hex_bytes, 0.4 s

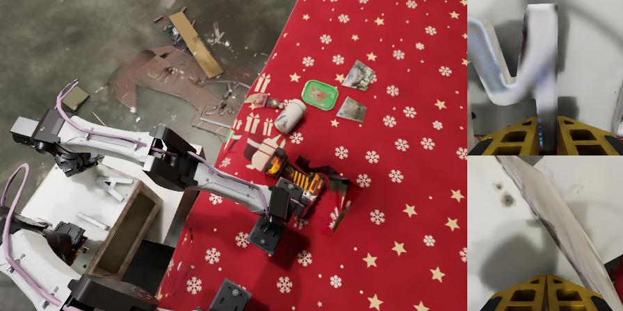R -403 751 260, -19 98 3, 83 14 54, 0. L -383 738 41, -3 100 1, 40 0 92, 12. Camera 1180, 0 93 36, 100 0 0

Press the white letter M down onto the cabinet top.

7DD8229397AD7B67F1FFF7E87F38797FD7977ECFFF
